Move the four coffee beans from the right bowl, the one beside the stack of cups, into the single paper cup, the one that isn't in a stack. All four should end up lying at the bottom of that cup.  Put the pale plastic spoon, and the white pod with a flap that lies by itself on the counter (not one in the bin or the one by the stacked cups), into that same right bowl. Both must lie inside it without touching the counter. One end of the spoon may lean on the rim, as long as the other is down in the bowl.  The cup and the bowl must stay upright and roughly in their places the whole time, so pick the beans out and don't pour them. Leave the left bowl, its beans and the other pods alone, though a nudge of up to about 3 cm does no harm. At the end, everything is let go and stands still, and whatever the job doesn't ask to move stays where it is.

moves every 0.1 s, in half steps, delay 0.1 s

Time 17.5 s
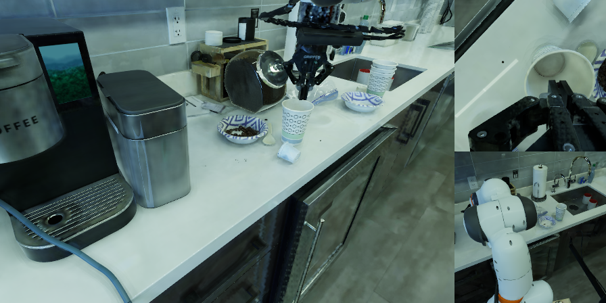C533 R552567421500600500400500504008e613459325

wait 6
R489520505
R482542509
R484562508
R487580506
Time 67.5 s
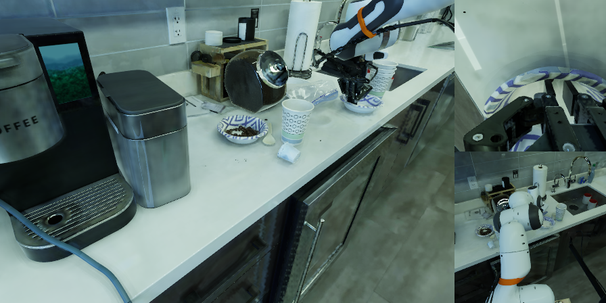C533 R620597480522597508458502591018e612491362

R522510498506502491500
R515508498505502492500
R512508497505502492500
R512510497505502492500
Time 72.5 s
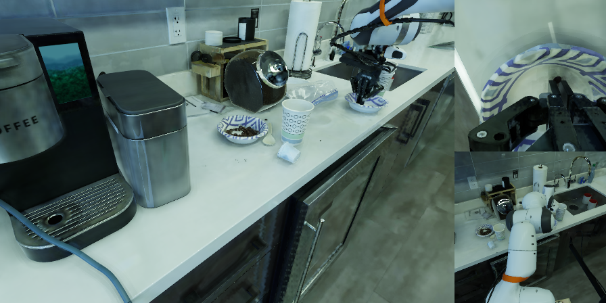C533 R627597482500600499460501592008e624495367

R511514507499498498514
R507514507499498498512
R505514509500498500511
R505512509
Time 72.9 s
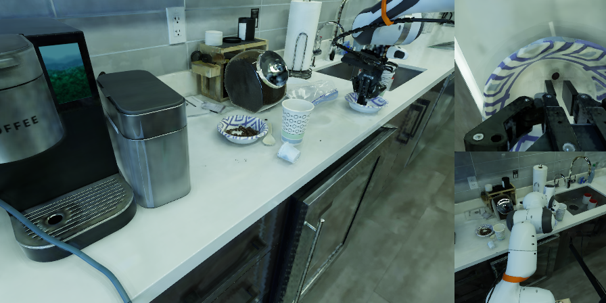C533 R629597481500600499460501592019e624495367

R505512509
R505512509
R504512510
R502510508
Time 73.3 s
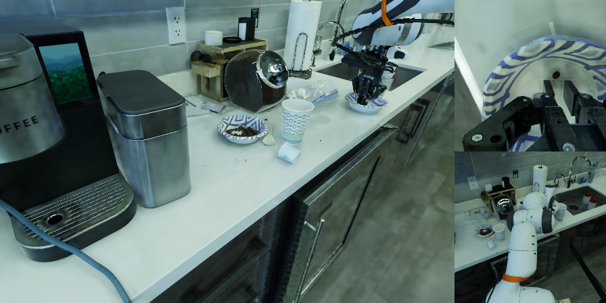C533 R630598482500600499459501591019e624495367

R501506506
hold
hold
R497496499
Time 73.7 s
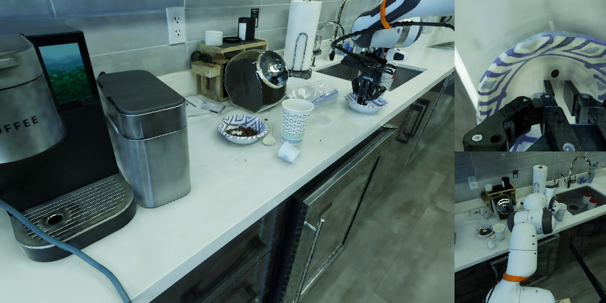C533 R630599483500600499459501591019e625497368

R496496498
R498498497
R498498497
R500498496
R500498496
R500498496
R500498496
R495494491500500500507
R492488486504500502507
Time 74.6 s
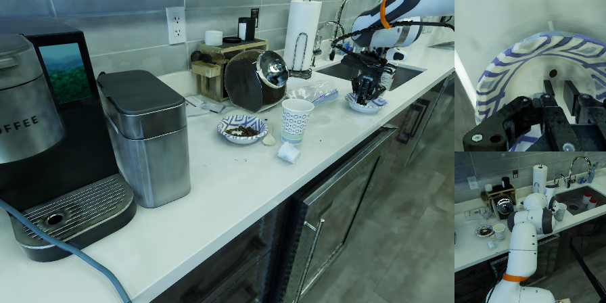C533 R630599483500600499459501591020e625497368

R485488483504500502506
R479490480
R481498484
R485508488
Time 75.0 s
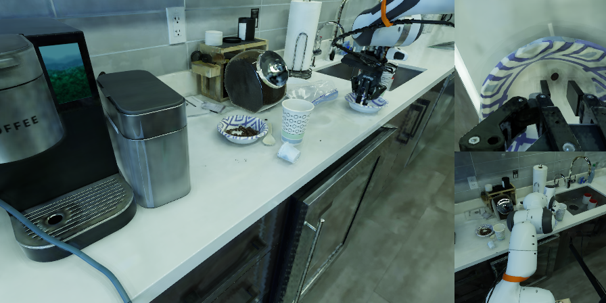C533 R629598482499600499459501591027e624496367

R490514492
R495518496
R496514498
R497512499
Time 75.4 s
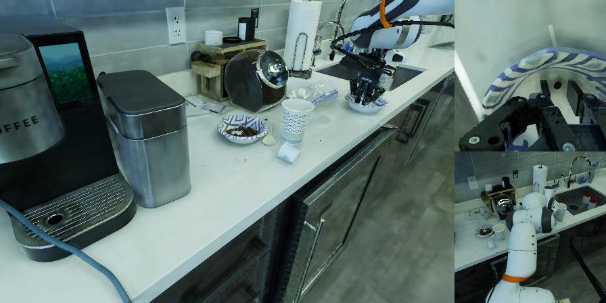C533 R627600480499600499459501591027e624495367

R497512499
R497514499
R497514499503500498473
R497514499503500498473
R497514499503500498476
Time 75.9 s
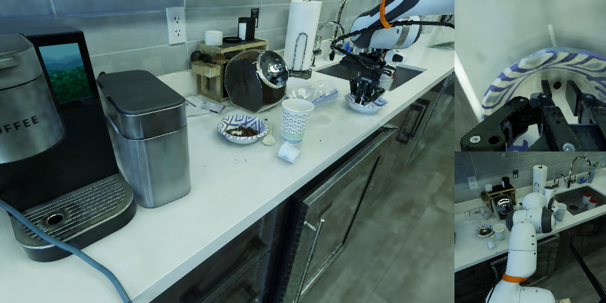C533 R627599481499600499459500591019e624495367

R499514498503500498486
R499512498503500498492
R499510498503500498492
R499490498503500498492
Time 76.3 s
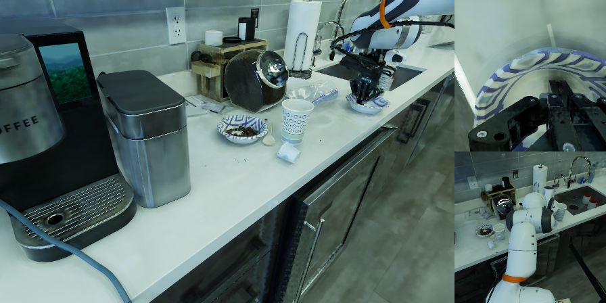C533 R627600481499600500459500591008e624494367

R499470498
R493422493502498499492
R485376488502494499492
R465348465501480497492
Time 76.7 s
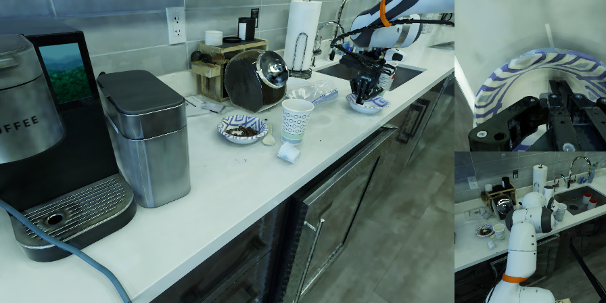C533 R626597481498600501459498591008e623492365

R446340442498466497492
R425356419497454495492
R413376403496448493492
R417402403496450493492
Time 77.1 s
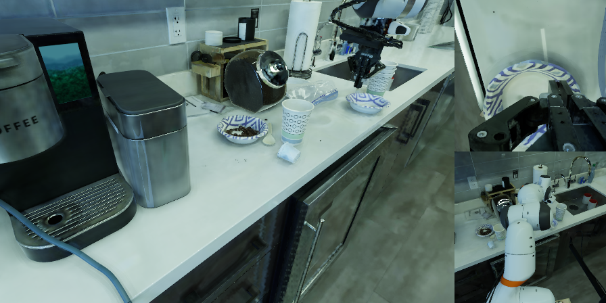C533 R617576477498600502444497583008e622482358

R430422409497456495492
R442440416497460495492
R449450421497464495492
R448462422497464495492
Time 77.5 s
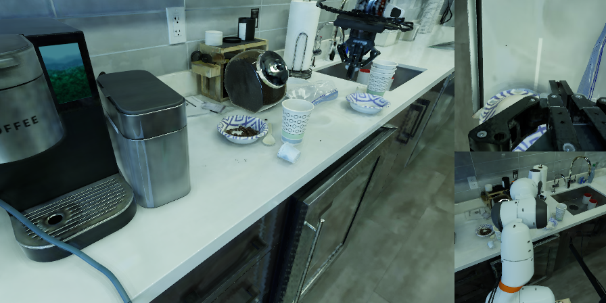C533 R603565467498600501427498568008e619472349

R444468424497464495492
R440476424499464494492
R441480426500466496492
R440482429501466495492
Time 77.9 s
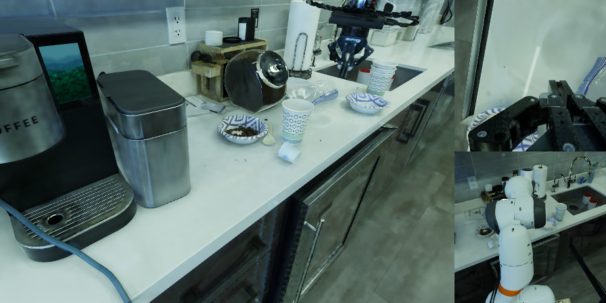C533 R592563457498600499416499554008e618467342

R442484432502466496492
R443484437504464495492
R442484439505464497492
R440484440505466497492
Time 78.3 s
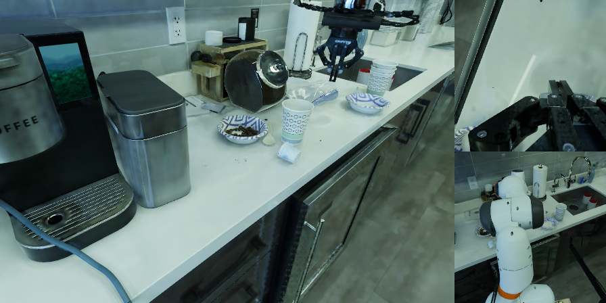C533 R580562446498600497408500539008e617464337

R438484441505466497492
R440484443507466496492
R441484445507466496492
R441484445507466496492
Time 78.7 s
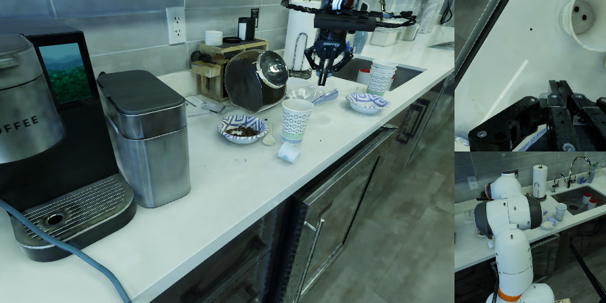C533 R570562438499600496403499524008e616462333

R443484448505468497492
R463484466506478499492
R469486472508486498492
R475488478508490498492
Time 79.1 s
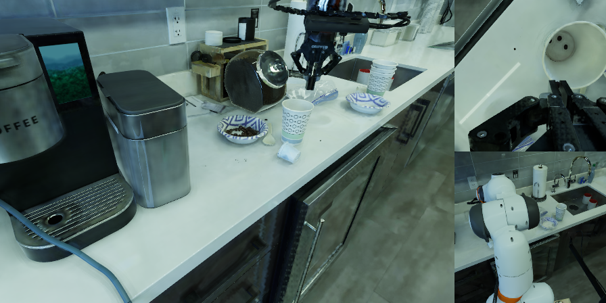C533 R558562428499600496400499507008e614460329

R475490478507492496492
R479490485507496496492
R486496492508498498492
R492502498508502498492
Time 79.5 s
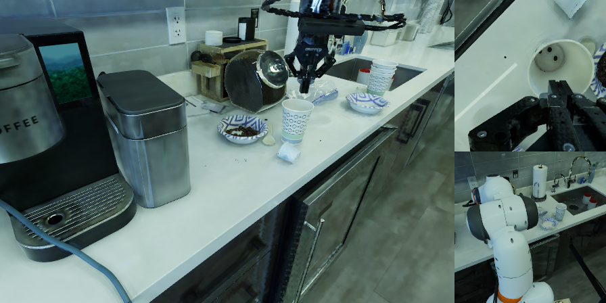C533 R553563423499600496400500502008e613460328

R498504501506504499492
R499504503505504497492
R498502504505504497492
R495502503508504498492
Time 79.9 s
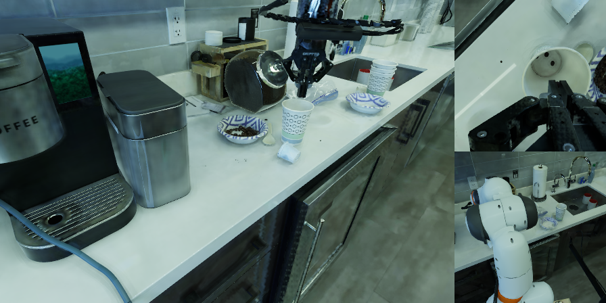C533 R552565421499600496400499501008e613460327

R491504505508504498492
R494504506508504498492
R499498510505504497492
R501494513505506497492
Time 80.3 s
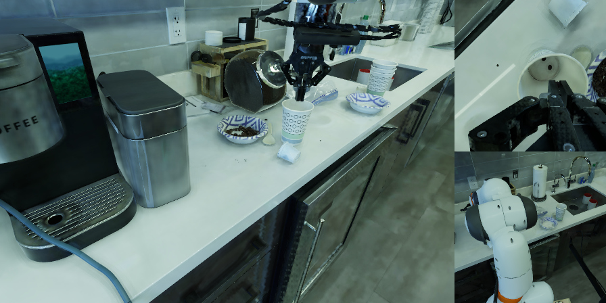C533 R550567420499600496400499501008e613460327

R503492517506506499492
R503492517506506499492
R503492517506504499492
R504492514505504497492
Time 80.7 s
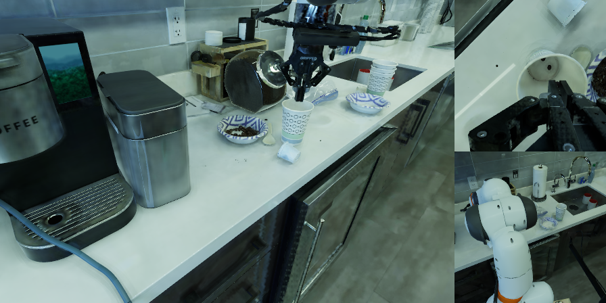C533 R550567420499600497400499502008e613460327

R504492510
R502492508
R499494505
R499496503
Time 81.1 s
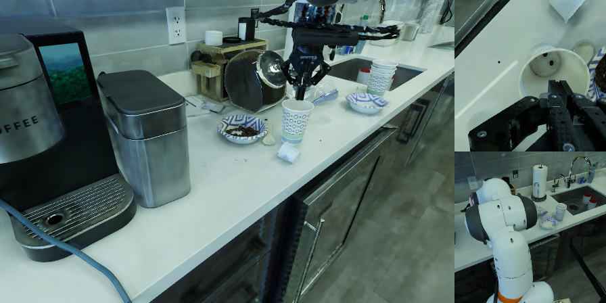C533 R550567421500600499400500504008e613460327

hold
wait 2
R502520499
R502542499
R502562499
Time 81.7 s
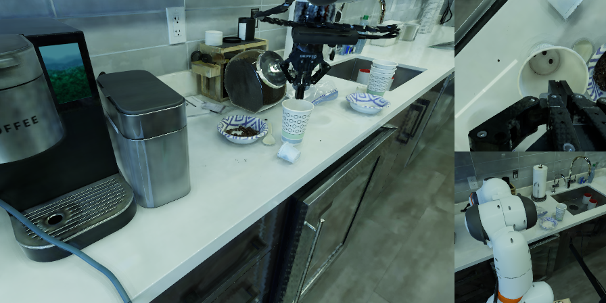C533 R550567422500600499400500504008e613460327

R502578499
R500578500
R500570500
R500554500
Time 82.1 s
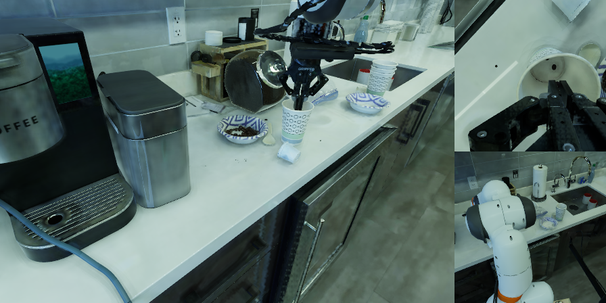C533 R551575421501600499400501504008e611461330

R500540500
R500526500501500502514
R500518500501500502505
R500512500500500500505
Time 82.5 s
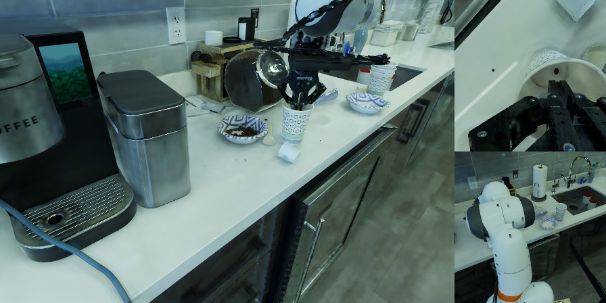C533 R550580421501600499400501504012e610463331

R500510500
R500480500
R500450500
R497402507500502500516
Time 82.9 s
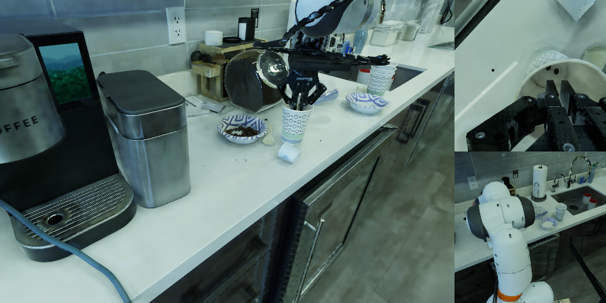C533 R550580422500600499400500504012e610462331

R495362510500506500516
R485366526499508498513
R475390539497510499500
R462438556496510498500
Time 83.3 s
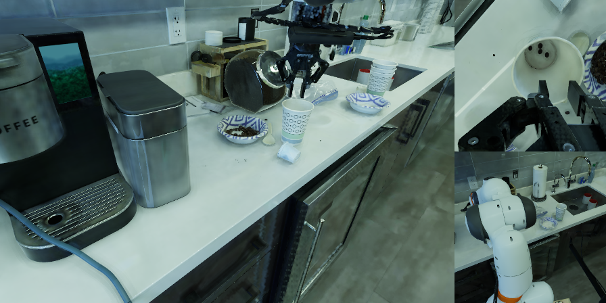C533 R548564425499600501400499506029e611461329

R454476570495510496500
R446512580495510496500
R442536585495510496500
R451562572495510496500
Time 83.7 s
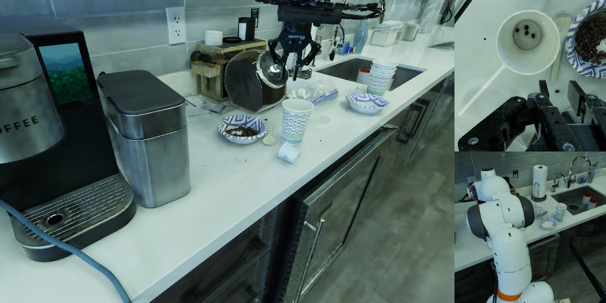C533 R543558434499600501401499511029e608465334

R461580559495510496500
R475586536495510496500
R484582524496508498500
R488568515499506498500
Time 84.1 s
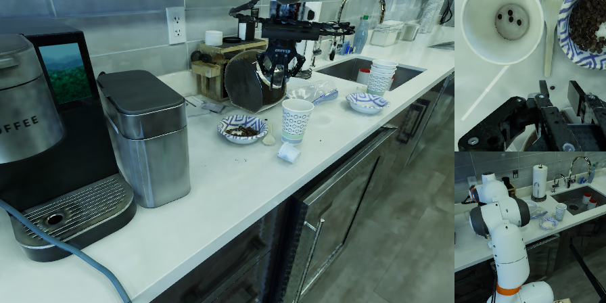C533 R538569441500600500401500516029e603473342

R490554511
R493540507
R494532506
R496528505
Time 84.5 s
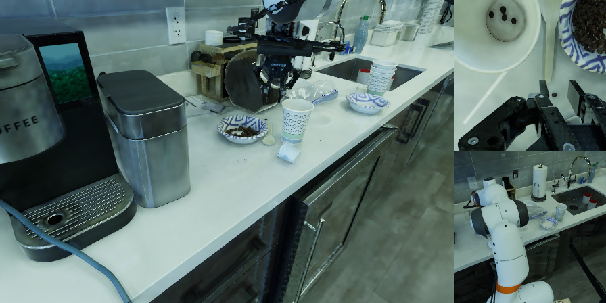C533 R537577442501600499402501518029e601477345

R498526504
R498524501
R498524501
R498524501
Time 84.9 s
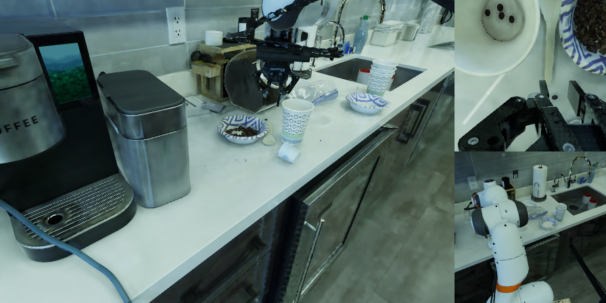C533 R537581442501600499402501518029e600478346

R499522498
R499516498
R499510498
R499506498
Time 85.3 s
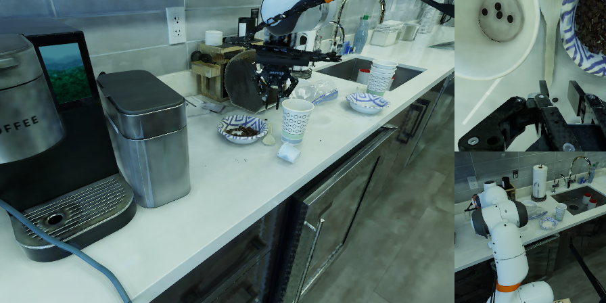C533 R537583442501600499402501518029e600479347

R502504499
R502504499
R502504499
R499504498
hold
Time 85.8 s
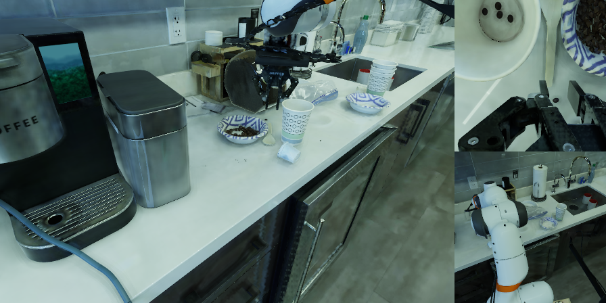C533 R537583442501600499402501518029e599479347

hold
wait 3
R501524502
R501550502
R501572502498498501500
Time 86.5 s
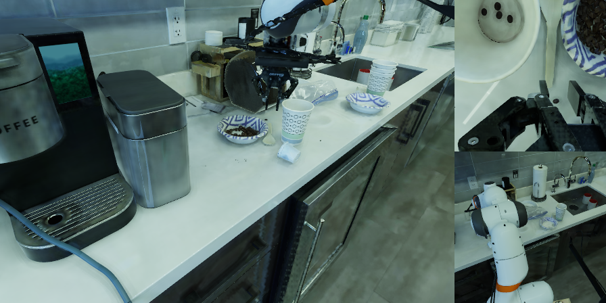C533 R537585442501600500402501518029e599480347

R500584500
R498572501
R498552501
R498532501
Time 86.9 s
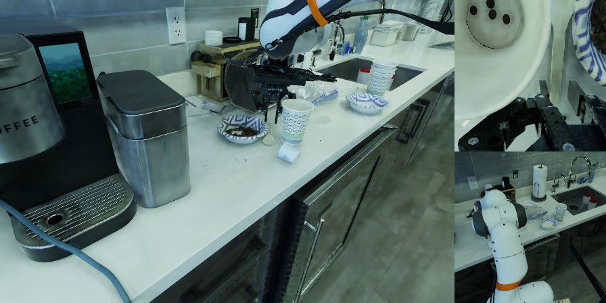C533 R537596442501600499402501518029e597483349

R498518501
R498510501
R498508501
R498508501
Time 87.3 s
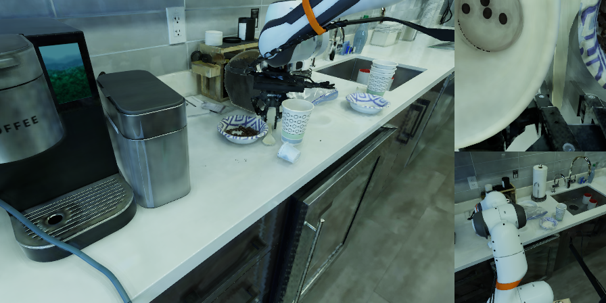C533 R537600442501600499402501518029e597485350

R498512501
R498512501
R498514501
R500514500498496501471
R500514500498496501471
R500514500498496501474
R502514499498496501484
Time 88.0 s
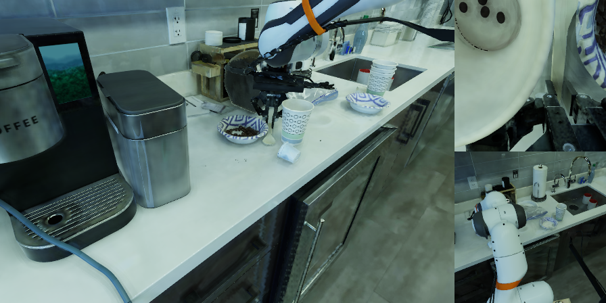C533 R537600443501600500402501518013e597485350

R503512498498498501489
R503510498498498501489
R512502497498498501489
R524496497
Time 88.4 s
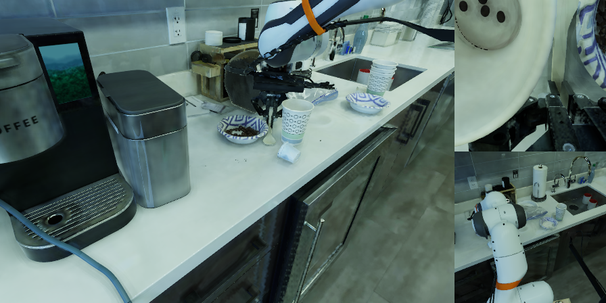C533 R537600443501600500402501517011e597485351

R527482495
R530468496
R525438494
R516408492
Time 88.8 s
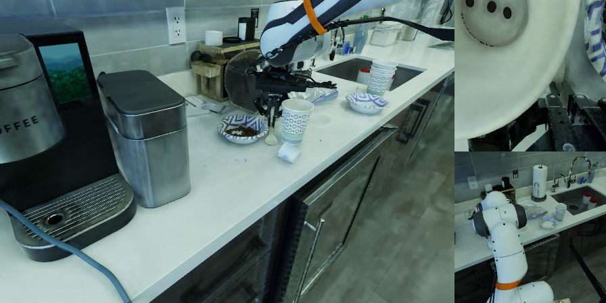C533 R539600443501600500401501517010e597484350

R494368494
R478340495
R477338497
R479348496
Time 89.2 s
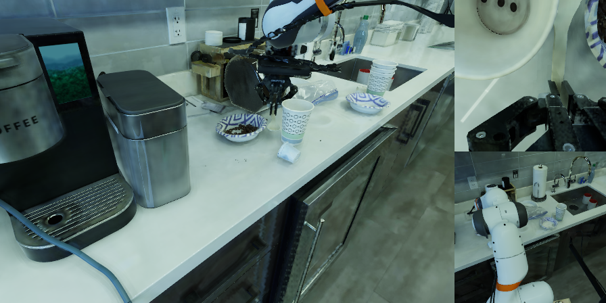C533 R538586445501600501401501517010e599481348

R492348502
R505342509
R533366520
R559394527
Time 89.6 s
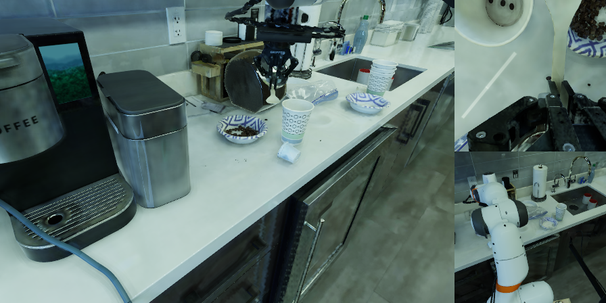C533 R537567447501600501401501516010e600478346

R582434530498496501490
R591460531499492503490
R594474527500486504490
R592478524503480505490
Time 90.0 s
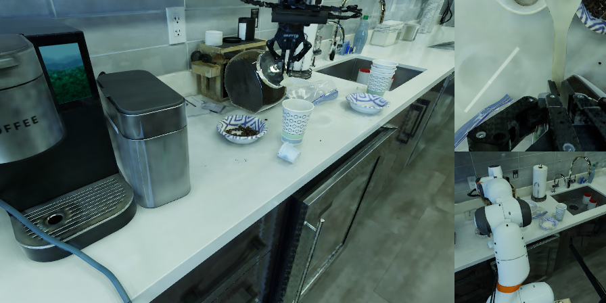C533 R548560454501600502401501515010e604477347

R587482524507476507490
R586484525510474508490
R583488524511474510490
R581490525511474510490
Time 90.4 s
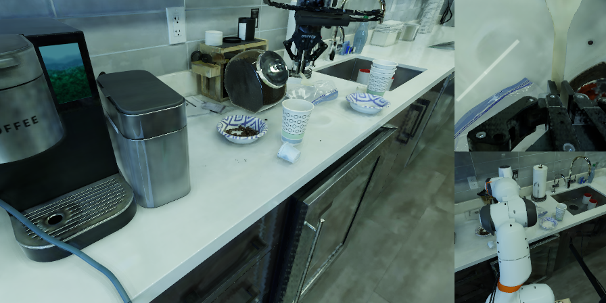C533 R561561461499600505400499503010e609475348

R582492527511474510490
R580492528511474507490
R579492529511474507490
R575492531513472506490
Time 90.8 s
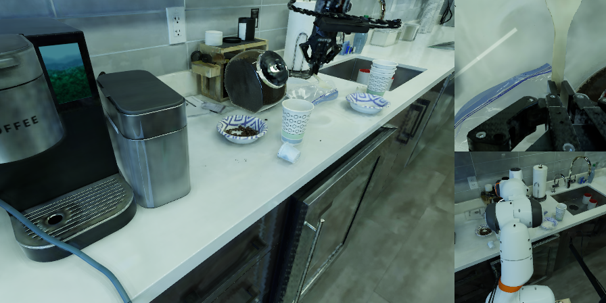C533 R573564467496599509400497492010e614474349

R574492532514472508490
R573494535514472508490
R571496536514472508490
R570496537513472506490
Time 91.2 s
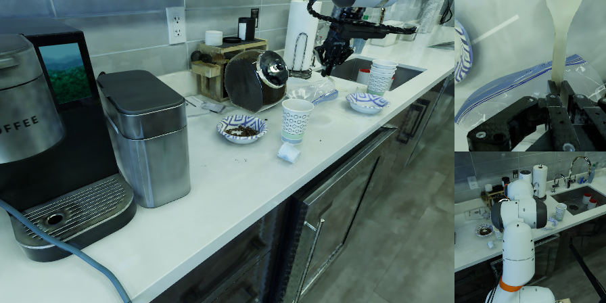C533 R587567475493599515403497477010e619474351

R567498541513472506490
R565500545515474505490
R565502549516474507490
R565504552516474507490
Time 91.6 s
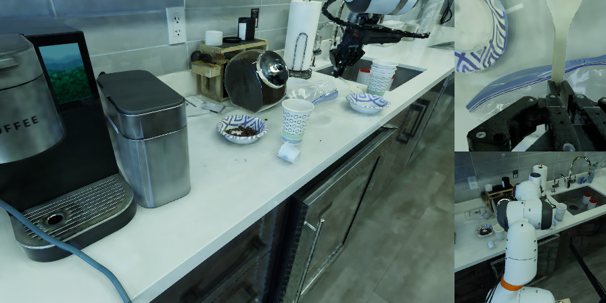C533 R600570481490597520407498464010e624475353

R566504554515474505490
R565502556515476505490
R563504560512482504490
R557508559510486505490
